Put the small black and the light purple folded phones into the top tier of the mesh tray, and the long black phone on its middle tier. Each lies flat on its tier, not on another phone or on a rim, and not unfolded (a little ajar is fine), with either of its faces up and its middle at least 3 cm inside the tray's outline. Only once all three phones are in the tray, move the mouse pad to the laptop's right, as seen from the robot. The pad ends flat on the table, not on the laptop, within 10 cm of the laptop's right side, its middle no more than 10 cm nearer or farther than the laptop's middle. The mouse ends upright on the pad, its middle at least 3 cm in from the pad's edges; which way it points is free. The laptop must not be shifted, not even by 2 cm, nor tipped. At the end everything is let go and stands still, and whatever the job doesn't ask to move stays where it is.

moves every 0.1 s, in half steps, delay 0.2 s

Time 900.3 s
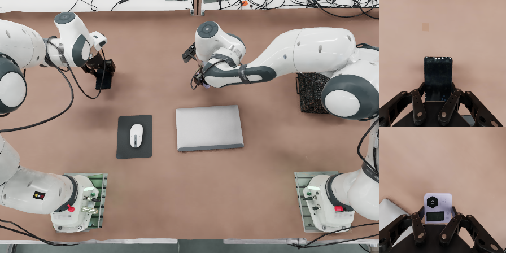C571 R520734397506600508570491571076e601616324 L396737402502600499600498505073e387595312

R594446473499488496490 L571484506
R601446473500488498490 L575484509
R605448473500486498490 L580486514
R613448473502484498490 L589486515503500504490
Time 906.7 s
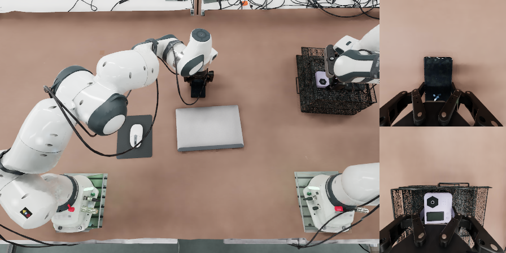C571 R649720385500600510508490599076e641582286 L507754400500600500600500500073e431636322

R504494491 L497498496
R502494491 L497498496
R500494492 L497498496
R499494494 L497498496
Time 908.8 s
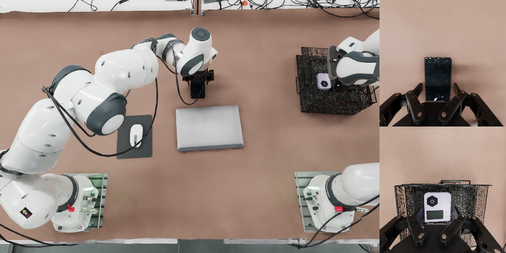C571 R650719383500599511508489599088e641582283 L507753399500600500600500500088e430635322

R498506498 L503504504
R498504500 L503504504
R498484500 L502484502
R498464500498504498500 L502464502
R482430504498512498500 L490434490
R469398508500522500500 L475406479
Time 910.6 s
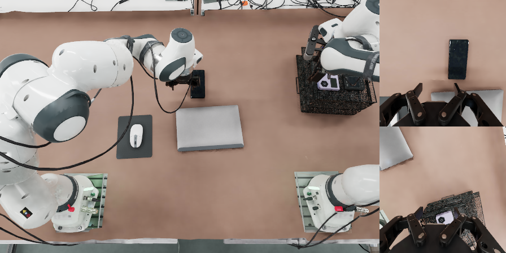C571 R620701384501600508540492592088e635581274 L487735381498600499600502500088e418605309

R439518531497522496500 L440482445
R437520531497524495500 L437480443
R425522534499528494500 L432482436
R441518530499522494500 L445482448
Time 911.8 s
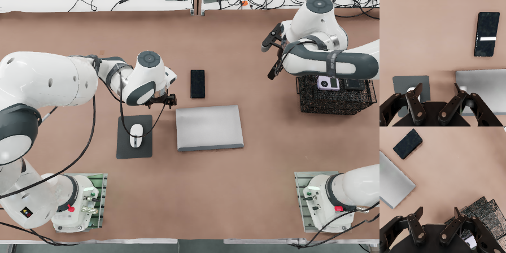C571 R586708388502600503568496573088e630584291 L461734357497600498600503500088e402589293

R435530534501522496500 L447480450503500493500
R431530534501524496500 L444480446503500493500
R422532536501526496500 L439482441505500493500
R435528534501520496500 L450482453505500493500
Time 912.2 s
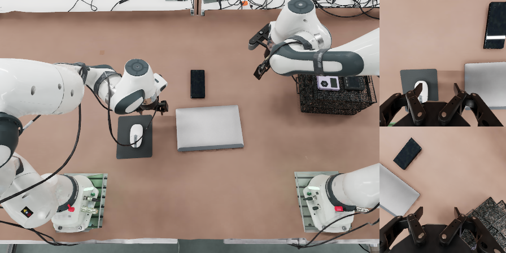C571 R575711389501600502576497565088e628587298 L453734349497600498600503500088e397586288

R431530534501522496500 L447488452505500493500
R430532537501524496500 L445492452505500493500
R420534537501528496500 L440498447505502493500
R436530536501522496500 L453496459503502493500
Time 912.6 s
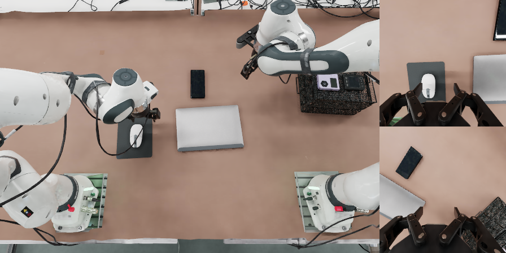C571 R564714391501600501582498557088e624590304 L444735341497600498600503500088e392584283

R432534536501522496500 L460502465505500493500
R430536539501524496500 L468510474505500493500
R422538540503528495500 L469520476505500493500
R439534539503522495500 L476514482503500493500
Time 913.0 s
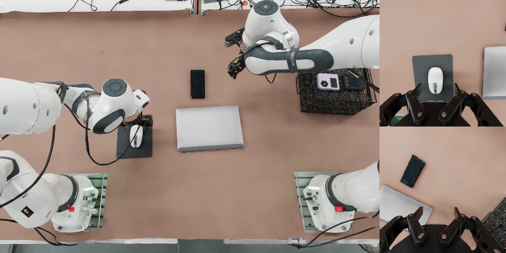C571 R552717392500600499588500548088e620595310 L437737334497600498600503500088e389582280

R435536540503522495500 L484516493503500493500
R433536542503524495500 L495516503503500493500
R423538544505528495500 L500522508503500495500
R439534541505522493500 L502520508
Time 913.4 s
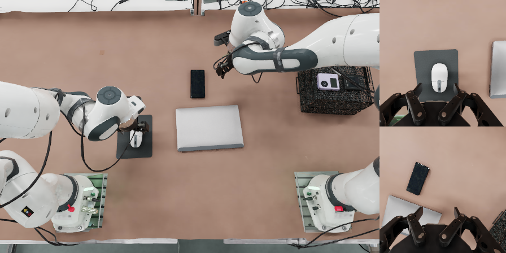C571 R541720393499600498593501538088e615600316 L434741331498600498600502500088e389582280

R437540539505524493500 L502516510
R433544542505526495500 L502510512
R425548544505528495500 L505506513
R441542541505522495500 L505502513
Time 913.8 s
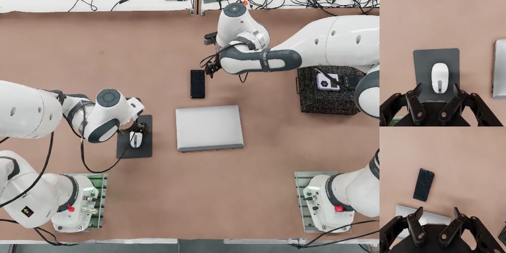C571 R530723394499600498596502527088e609606320 L433743330498600498600502500088e390583281

R439550541505522493500 L505502513
R437556543505526495500 L504502511
R433560544507528494500 L503502505
R445554540507522494500 L504502501
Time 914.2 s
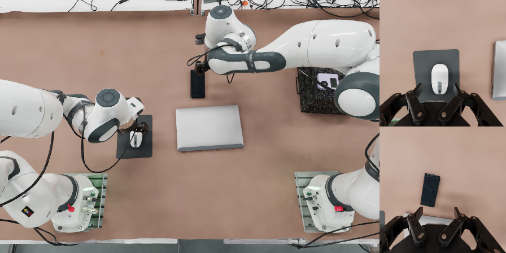C571 R519727395498600497599502516088e602614323 L434743332499600499600501500088e391583281

R457558537507518493500 L506502499
R468558535507516493500 L506500499
R475556536507516494500
R481552535507514494500
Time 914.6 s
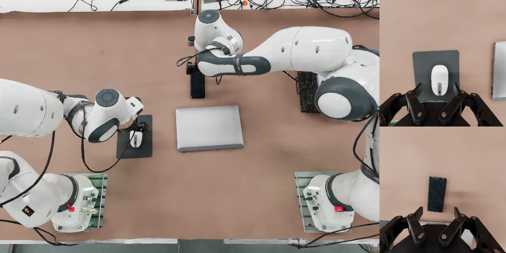C571 R511733397498600497600502507088e597622326 L434743332500600499600500500088e391583282

R486546533507512494500
R492542530507510494500
R497538527507508494500
R501538526507506493500
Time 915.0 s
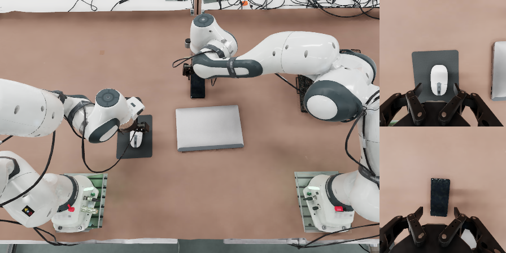C571 R507738398497600496600503503088e594627327 L434743332500600500600500500088e391583282

R503536526507506494500
R503538526507506494500
R503534524507506494500
R503530524509504494500
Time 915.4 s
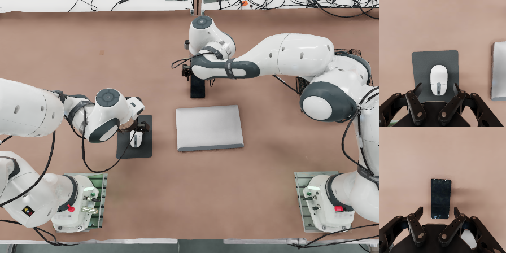C571 R507741398498600496600503502088e593630328 L434743332500600500600500500088e391583282

R503524524509504494500
R503520524509504494500
R505518525509504494500
R505520525509504494500
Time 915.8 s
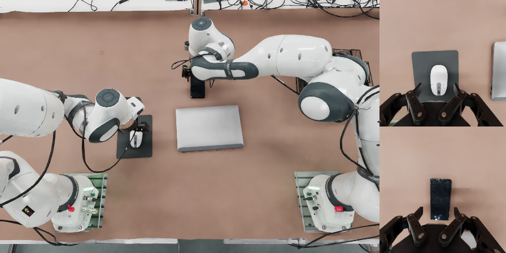C571 R507742398498600496600502501088e592631328 L434743332500600500600500500088e391583282

R504518522507502494500
R501514514
R498508509
R499502504
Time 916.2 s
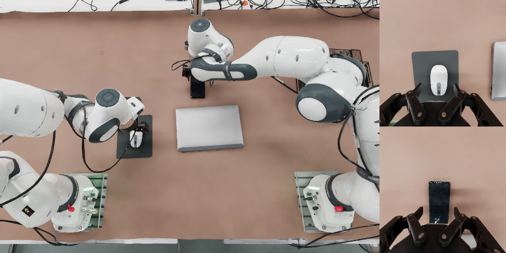C571 R507745401500600499600500500088e591633328 L434743332500600500600500500088e391583282

hold
R502494500
R504496497
R504496497
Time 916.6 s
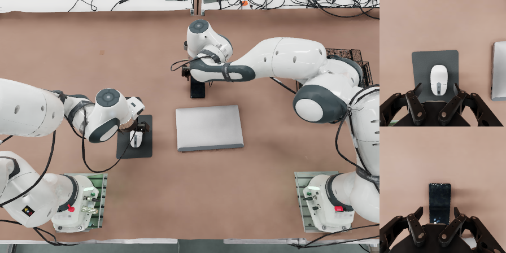C571 R507745402500600500600500500088e591634328 L434743332500600499600500500088e391583282

R503498495
R503498495
R503498495
R503498495
R503498495
R503498495
R503498495
R503498495
R504498497
R504498497
R504498497
R504498497
R504512499 L500514498
R504524501 L501526496
R503534504 L501536494
